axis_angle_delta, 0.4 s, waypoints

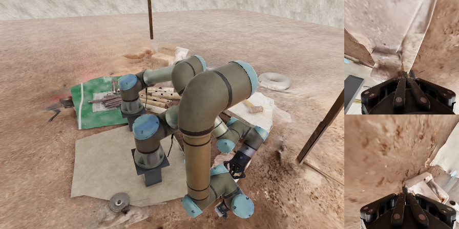R 321 -476 -154, 28 51 -81, -34 84 41, 0. L 357 -428 -112, -61 -20 -76, 42 -90 -10, 0. Camera -105 -828 732, 29 74 -60, 93 -36 0

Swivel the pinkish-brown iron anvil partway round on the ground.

right position: 0.0 0.0 0.0; rotation: -0.47 0.29 -0.83 0.2
left position: 0.0 0.1 0.0; rotation: -0.08 0.36 -0.93 0.5; gripper: 0.0
